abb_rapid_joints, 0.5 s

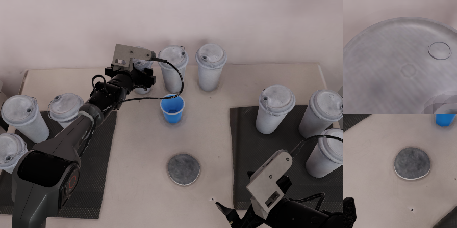R joints 40 48 -37 -1 36 -1, 196 -132 203, 56 51 -65, 67 -74 0, 92. L joints -17 130 -100 1 9 -4, 606 103 97, 78 -23 -59, -28 -96 0, 74. Camera -2 -14 848, 52 2 -86, -1 -100 -3
T_ROB_R: MoveAbsJ [40.3,48.2,-37.3,-0.8,35.9,-1.5], vmax, fine, tool0;
T_ROB_R: g_MoveTo 92.5;
T_ROB_L: MoveAbsJ [-17.5,130.1,-100.4,1.5,8.7,-3.9], vmax, fine, tool0;
T_ROB_L: g_MoveTo 74.3;

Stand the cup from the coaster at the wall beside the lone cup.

T_ROB_R: g_MoveTo 93.4;
T_ROB_L: MoveAbsJ [-17.2,131.3,-101.9,1.6,8.9,-4.2], vmax, fine, tool0;
T_ROB_L: g_MoveTo 69.8;
